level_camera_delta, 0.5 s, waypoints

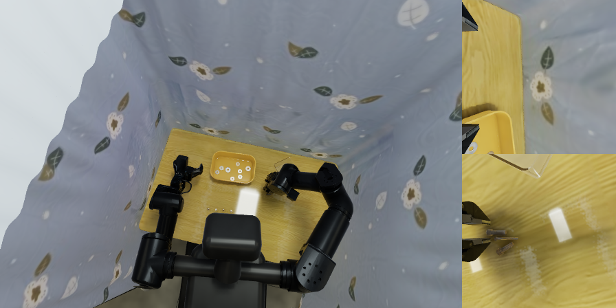R 217 1392 307, -14 99 8, -55 -1 -84, 19. L -182 1259 409, 22 58 79, 97 -1 -26, 107. Camera 1420, 1 94 34, 100 -2 0

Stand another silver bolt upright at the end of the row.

R495511503500501500501
